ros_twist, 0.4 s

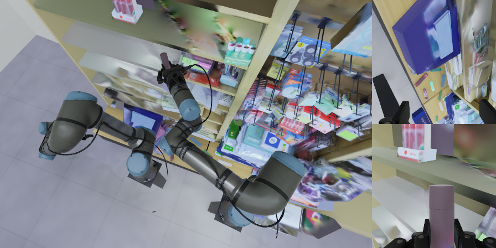R 435 301 1123, 68 69 -25, 72 -69 7, 31. L 100 740 586, 48 -42 -77, 81 -12 57, 88. Camera -68 -25 1875, 34 15 -93, 41 -91 0

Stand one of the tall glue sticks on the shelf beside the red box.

right_twist: {linear: {x: 0.041, y: 0.049, z: 0.100}, angular: {x: 0.18, y: -0.10, z: -0.11}}
right_gripper: {position: 0.000}
left_twist: {linear: {x: 0.000, y: 0.000, z: 0.000}, angular: {x: 0.00, y: 0.00, z: 0.00}}
left_gripper: {position: 0.088}
